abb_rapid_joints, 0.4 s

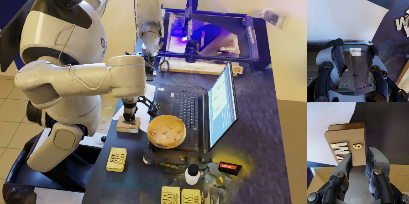R joints 26 -86 -43 -118 120 42 -22, 216 -24 65, -2 2 -100, -8 -100 -2, 22. L joints 130 62 -103 -127 106 -25 15, 254 249 103, -9 1 -100, -2 100 1, 35. Camera 436 -860 1037, -10 70 -70, 99 13 -1
T_ROB_R: MoveAbsJ [26.1,-85.5,-42.9,-118.3,120.0,41.8,-21.5], vmax, fine, tool0;
T_ROB_R: g_MoveTo 21.7;
T_ROB_L: MoveAbsJ [129.8,61.6,-102.9,-127.3,106.4,-24.5,15.4], vmax, fine, tool0;
T_ROB_L: g_MoveTo 35.2;

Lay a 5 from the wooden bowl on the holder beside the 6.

T_ROB_R: MoveAbsJ [34.2,-81.0,-43.7,-109.8,141.0,42.1,-25.3], vmax, fine, tool0;
T_ROB_R: g_MoveTo 20.3;
T_ROB_L: g_MoveTo 34.8;
